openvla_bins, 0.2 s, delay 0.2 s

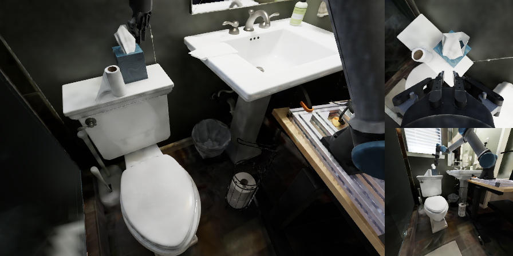R -201 -353 733, -22 56 80, 35 -72 60, 24. Camera 1275, 0 -69 -72

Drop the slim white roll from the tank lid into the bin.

118 144 112 124 136 134 72
